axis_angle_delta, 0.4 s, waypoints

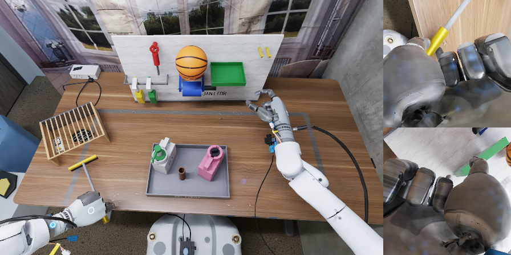R 661 -215 230, 63 65 -42, -72 70 0, 45, tips -61 -132 236, -57 -186 238, -27 -138 139, -6 -140 136, 14 -147 129. L 295 339 58, 40 31 -86, 65 -76 3, 15, tips -57 144 234, -58 170 236, -27 136 142, -7 138 139, 12 145 130. Camera 152 3 853, 52 1 -85, 2 -100 -1

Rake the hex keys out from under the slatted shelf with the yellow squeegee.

right gripper: 4.7; index: 0.0 0.1 0.0
left position: 4.2 1.6 0.0; rotation: -0.39 0.68 -0.62 3.7; gripper: 0.0; thumb: 0.0 -0.1 0.0; index: 0.0 0.0 0.0
